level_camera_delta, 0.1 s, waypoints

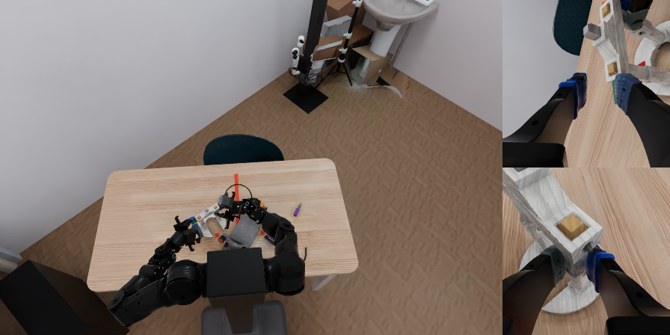R -161 1225 499, -86 50 12, 14 1 99, 19. L -240 1144 417, 35 42 84, 27 81 -52, 27. Camera 1334, -1 86 51, 100 1 0

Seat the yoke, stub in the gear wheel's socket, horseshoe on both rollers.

R503500503501502501481 L484486494524537522527
